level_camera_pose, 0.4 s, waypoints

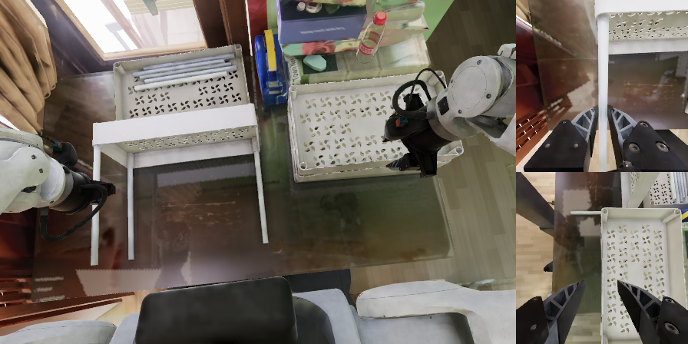R 235 663 220, -26 97 -2, -9 0 100, 47. L -358 701 132, 0 100 3, 100 0 7, 11. Camera 892, -4 96 26, 100 4 0
R559666305474597498491500600047 L410675283500600503600500507011

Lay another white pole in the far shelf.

R559666305474597498491500600048 L412675283500600500599500512000
